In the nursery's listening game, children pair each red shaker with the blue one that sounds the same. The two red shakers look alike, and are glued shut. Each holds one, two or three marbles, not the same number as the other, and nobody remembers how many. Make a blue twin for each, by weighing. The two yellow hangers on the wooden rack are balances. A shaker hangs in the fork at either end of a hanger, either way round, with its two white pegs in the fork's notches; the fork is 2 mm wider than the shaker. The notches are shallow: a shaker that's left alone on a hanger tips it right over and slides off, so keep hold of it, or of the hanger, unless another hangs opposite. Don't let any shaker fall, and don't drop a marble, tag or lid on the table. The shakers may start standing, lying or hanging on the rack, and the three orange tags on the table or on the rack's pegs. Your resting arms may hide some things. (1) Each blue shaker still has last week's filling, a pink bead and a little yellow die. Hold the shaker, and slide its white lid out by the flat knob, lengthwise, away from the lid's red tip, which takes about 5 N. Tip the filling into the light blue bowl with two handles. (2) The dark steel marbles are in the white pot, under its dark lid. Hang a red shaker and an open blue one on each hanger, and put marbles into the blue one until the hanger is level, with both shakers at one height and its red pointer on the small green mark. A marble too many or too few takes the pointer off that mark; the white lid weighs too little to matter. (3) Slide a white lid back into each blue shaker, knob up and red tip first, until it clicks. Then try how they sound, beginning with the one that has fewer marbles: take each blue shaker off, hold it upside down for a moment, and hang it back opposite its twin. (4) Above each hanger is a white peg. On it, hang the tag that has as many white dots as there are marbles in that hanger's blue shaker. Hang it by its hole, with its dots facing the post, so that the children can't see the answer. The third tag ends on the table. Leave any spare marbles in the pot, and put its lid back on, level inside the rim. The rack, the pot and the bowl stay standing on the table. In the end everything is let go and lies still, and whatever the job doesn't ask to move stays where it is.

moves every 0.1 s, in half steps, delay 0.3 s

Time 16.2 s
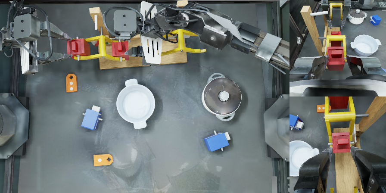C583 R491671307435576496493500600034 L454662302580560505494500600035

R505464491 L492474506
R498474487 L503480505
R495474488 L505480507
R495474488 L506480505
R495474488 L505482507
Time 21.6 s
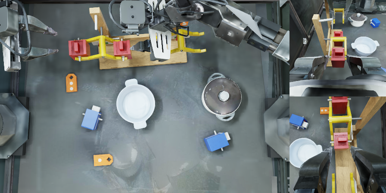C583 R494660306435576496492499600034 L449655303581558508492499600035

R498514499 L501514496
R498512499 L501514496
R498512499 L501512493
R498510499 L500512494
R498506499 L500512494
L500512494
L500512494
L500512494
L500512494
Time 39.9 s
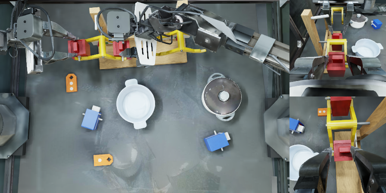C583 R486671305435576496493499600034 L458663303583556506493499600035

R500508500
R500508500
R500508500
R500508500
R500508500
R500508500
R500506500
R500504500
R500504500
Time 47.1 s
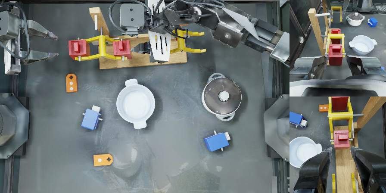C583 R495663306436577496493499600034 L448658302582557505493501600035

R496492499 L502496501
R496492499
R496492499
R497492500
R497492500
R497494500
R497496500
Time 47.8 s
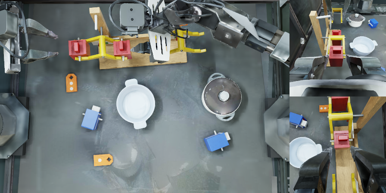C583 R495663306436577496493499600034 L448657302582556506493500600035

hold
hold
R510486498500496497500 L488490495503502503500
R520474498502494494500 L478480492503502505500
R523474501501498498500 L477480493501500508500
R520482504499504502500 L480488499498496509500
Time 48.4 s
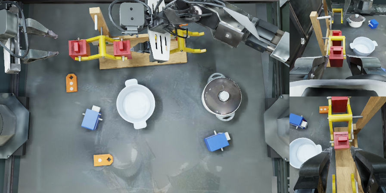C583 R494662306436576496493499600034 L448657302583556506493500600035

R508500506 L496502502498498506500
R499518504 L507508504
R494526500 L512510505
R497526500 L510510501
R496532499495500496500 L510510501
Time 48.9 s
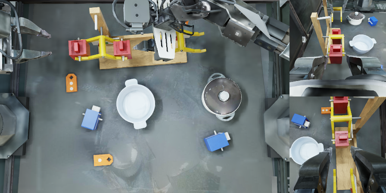C583 R497657306435576496492498600034 L445654302580559506493499600035

R491536498495500496500 L511510499
R490538497497500495500 L514512499
R490538497497498495500 L515512497
R493532496 L511510499
R493524496 L505510497
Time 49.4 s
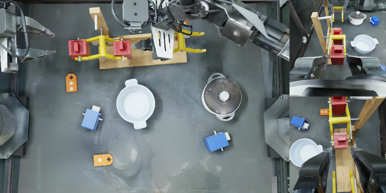C583 R495657306434575497494499600034 L447655303580560507493498600035

R494520498 L503508497
R495520496 L501506496
R495520496 L501506496
R497520495 L501506496
R497518495 L501506496
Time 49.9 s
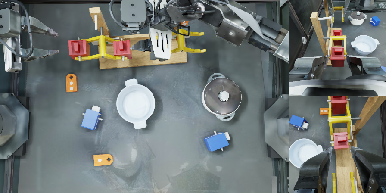C583 R495659306435576496494500600034 L449656303580559507493498600035

R497518495 L501506496
R497518495 L501506496
R497520495 L501504496
R497520495 L500504497
R497516497 L500504497
R498514499 L500504497
R498514499 L500504497
R498512499 L498504499
R498512499 L498504499
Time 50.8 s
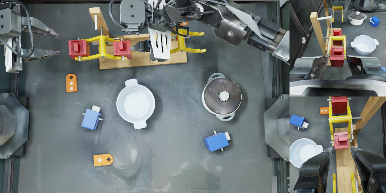C583 R495660306435576496493500600034 L449656303580560507493499600035

R498512499 L498504499
R498510499 L498504499
R498506499 L498504499
hold
hold
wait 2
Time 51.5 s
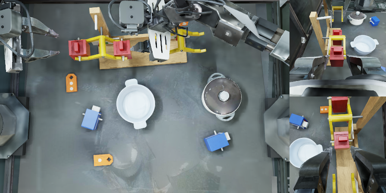C583 R494662306436576495493500600034 L449656303580560506493499600035

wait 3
R490510499 L513510500
R480522499 L524518502498500499500
R476530498 L534524500
R476528498 L531522500
R481520497 L526516501
R483516499 L520514501501504498500
R486512501 L517512501
R489512501 L516510500
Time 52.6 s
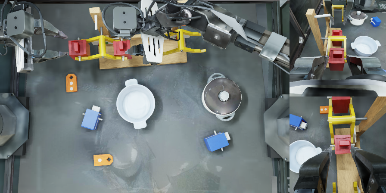C583 R491667305436577495493500600034 L453660303580560506492501600035

R490510499 L515508497
R488510498 L514508499
R490510499 L514508499
R491506498 L513506500
R496504499 L508502499
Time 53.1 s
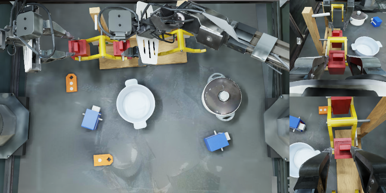C583 R488670305436577495493500600034 L457663303580559505493501600035

R498504499 L504502498
R500506500
R500506500
R501506498
R503506500
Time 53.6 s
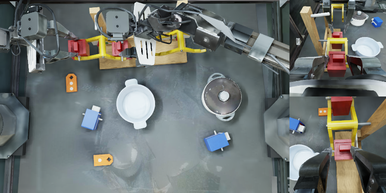C583 R486671305435576495493500600034 L459664304581559505493501600035

R503506500
R503506500
R503506500
R503506500
R503506500
R503506500
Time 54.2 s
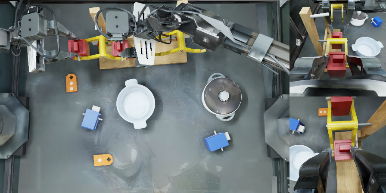C583 R486671305435576495493500600034 L459664304581559505494500600035

R503504500
R503504500500500500465 L500500500500500500465
R503504500500500500465 L500500500500500500465
R503504500500500500480 L500500500500500500477
R503504497 L500500500500500500477
R503504497 L500500500500500500477
R503504497
R503504497
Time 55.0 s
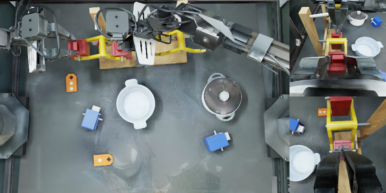C583 R486671306435576496493500600000 L459664303581559505494501600024

R503502497
hold
R503502497
R503502497
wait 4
R501500498501500498536 L500500500500500500514
R501500498501500498536 L500500500500500500513
R502500504500502500525 L500500500500500500510
R506500518500504500506 L496500505
R507500522 L496500505
R507500522 L496500505
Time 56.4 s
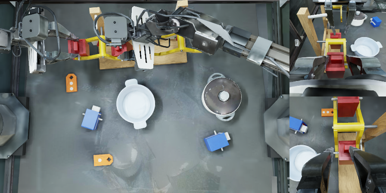C583 R485671302435576494490499600031 L459664303581559504495501600034

R507500522 L497500503
R507500522 L497500503
R507500522 L497500503
R517488523 L485490503
R527474520 L472480502
R531462513 L461472503
R527446502 L459466502
R521434494502500507500 L460462500
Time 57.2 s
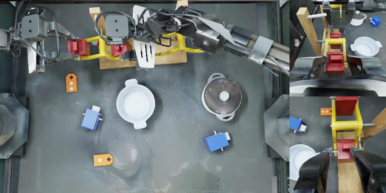C583 R487671304436577495492500600034 L458663303581559504495501600035

R520434488502498507500 L463464500
R509448489502498507500 L477470502
R501464493 L490476505
R494472492 L499484504
R491474489 L502486507
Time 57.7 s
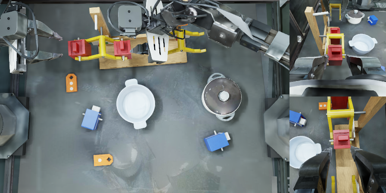C583 R494666306437578495493500600034 L449659302580560503495502600035

R491474489 L502484507
R491474489 L502486507
R491474489 L502486507
R492478494 L502486507
R492480494 L502486507
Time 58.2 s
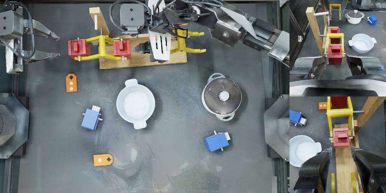C583 R495665307437578495493500600034 L449659302580560503495502600035

R492482494 L502486507
R492480494 L500488506
R492482494 L500492503
R492482494 L502492501
R492484494 L502494501
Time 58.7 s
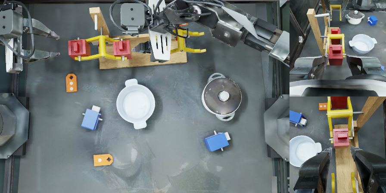C583 R495664306437577496493500600034 L449658302580560504495501600035

R491484495 L502496501
R491484495
R491484495
R491484495
R491484495
R492486494
R494488495
R497494495
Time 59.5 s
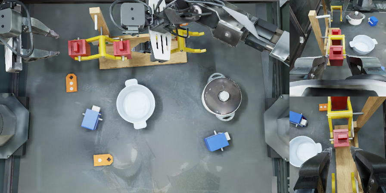C583 R495664306436577496493500600034 L449657303580559504494501600035

R497494497
R497496497
R497496497
R497496497
R497496497
R498498496
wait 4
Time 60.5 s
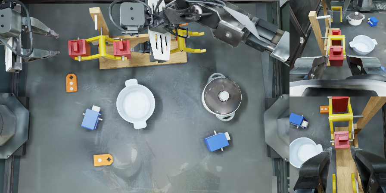C583 R494662306435576496493499600034 L449657303581559504494501600035

R492508506 L511510499
R485516511 L523518501501498498500
R475528511 L533526499501500496500
R474544506 L532532493
R479540503 L523530491
R480538502 L519526490
R483534501 L515526492497502500500
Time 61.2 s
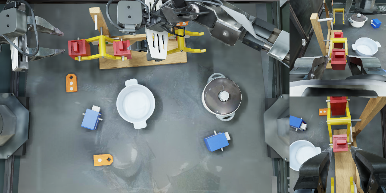C583 R493662307434575496493499600034 L452657304582557507492499600035

R484534500 L513524490
R487532502 L511522491
R487528502 L509520489
R490528502 L509520489
R489528501 L509522489
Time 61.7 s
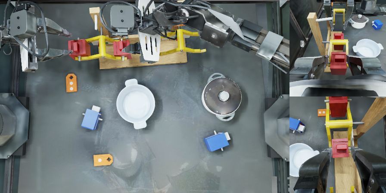C583 R488667307434575496493499600034 L456660304583556508492499600035

R489528501 L512522489
R492526501 L508520488
R496518502 L503516490
R499516502 L501514490
R500518503 L501514490
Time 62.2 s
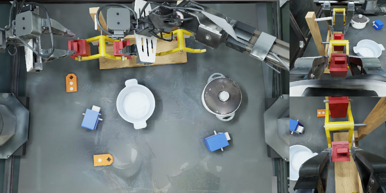C583 R486669307434575496493499600034 L458662305583556508492499600035

R500518503 L501514490
R500518503 L501514490
R500518503 L501514490
R500514503 L501514490
R500512503 L501510490
R500512503 L501506493
R500508503 L500502497
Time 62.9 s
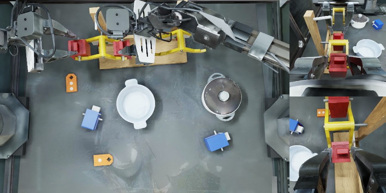C583 R486670307435576496493499600034 L458662304583556507492499600035

R500504503
hold
R499502502500500497465 L500502497501500498465
R500504500500500497465 L500502497501500498465
R502504501498500499477 L498502499500500500477
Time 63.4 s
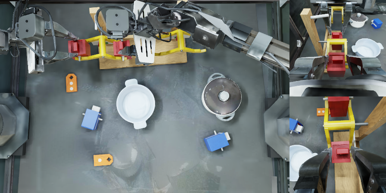C583 R486671307435576496493499600034 L458663303582556506493500600035

R502504501500502500476 L498500499500500500477
R501504498498502499476 L498500499500500500477
R502504501
R502504501
R501504498
hold
R502504501
R502504501
R502504501
R502504501
hold
R502504501
R503504500
R501504498
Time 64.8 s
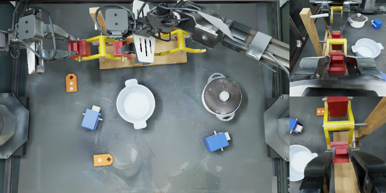C583 R486671307436576496492499600024 L458664303583556506493500600024

R502504501
R503504500
hold
R503500500 L500496500
R504494501 L499494502
R504492501 L497490500
R504488501 L496488502
R507482501 L494486500
R512476502 L493486502
R514468502 L489486501
R516462503 L487486502
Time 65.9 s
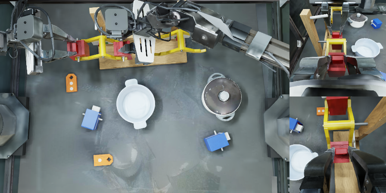C583 R486671307436577495492500600024 L458663303582556506493499600024

R513464503 L492486504
R512460502 L495488503
R512460502 L492488504
R512458502 L492490504
R512456502 L492492504
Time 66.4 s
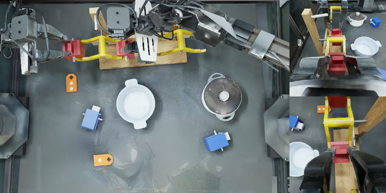C583 R488670307438578495492500600024 L455662302582557506494499600024

R510458501 L490494502
R509456502 L492492504
R507460501 L495492503
R504464501503502505490 L497494503
R502468501503502505490 L500494503
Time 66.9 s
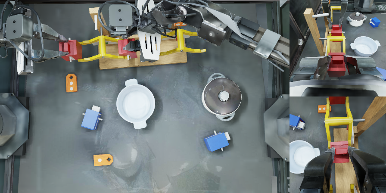C583 R490667307438578495492500600024 L453661302582557506494499600024

R500470500502502507490 L500496503
R500470500502500507490 L503496503
R501470498 L503494503
R501472498 L503494503
R503472500 L502494504
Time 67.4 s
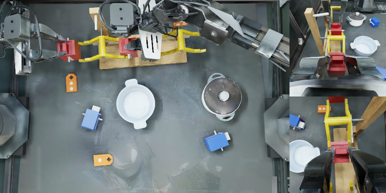C583 R490666307438578495492500600024 L452661302582557506493500600024

R503472500 L502494504
R503472500 L503494503
R503472500 L503494503
R503472500 L503494503
R503478500 L503494503
R502490501 L503494503
R502496501 L503494503
L502496501
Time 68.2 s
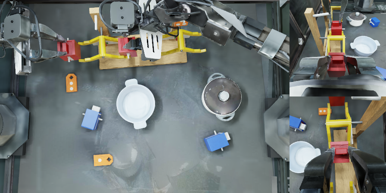C583 R490663307436577495492499600024 L452661302582557506493500600024

L502496501
L502496501
L502496501
L502496501
L502496501
hold
R509486502 L486496501
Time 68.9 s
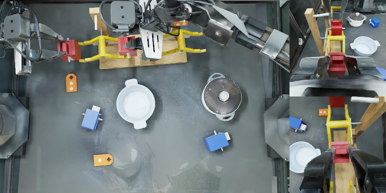C583 R490662307436576496492499600024 L452661302582557506493500600024

R514472502 L473496501
R519460503 L462496499
R517454501 L459500496
R521458502 L468506478506506505490
R524460502 L478514461512512508490
R530466505 L487520442518518513490
